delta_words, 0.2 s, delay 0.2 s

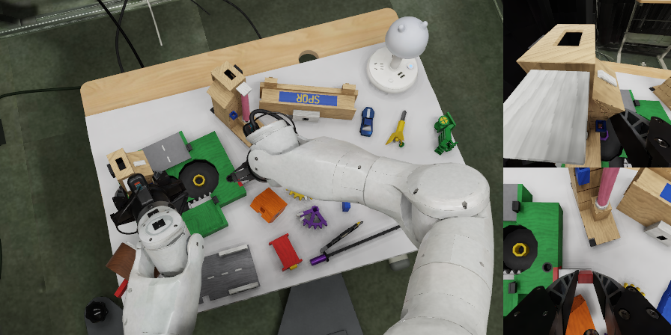R 20 1161 388, -11 97 23, 89 0 45, 22. L -230 1097 338, -38 64 67, 87 1 49, 58. Camera 1230, 0 95 32, 100 0 0

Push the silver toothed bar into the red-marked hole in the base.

R left 6 near 3 tipaway 0 close 22 L right 4 up 1 away 1 tipaway 0 close 41
